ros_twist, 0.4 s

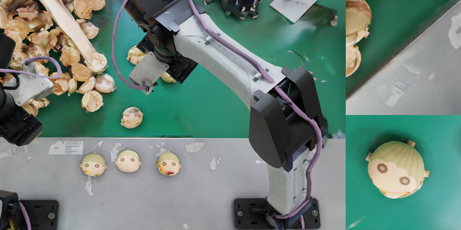R 345 -42 90, 19 -1 -98, 62 77 11, 74. L 189 265 132, 1 0 -100, -66 -75 -1, 68. Camera -7 -8 849, 28 -6 -96, -1 -100 6

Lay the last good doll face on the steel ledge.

right_twist: {linear: {x: 0.004, y: 0.010, z: -0.010}, angular: {x: -0.07, y: -0.01, z: 0.16}}
right_gripper: {position: 0.075}
left_twist: {linear: {x: -0.001, y: 0.001, z: -0.001}, angular: {x: 0.00, y: 0.00, z: 0.00}}
left_gripper: {position: 0.070}
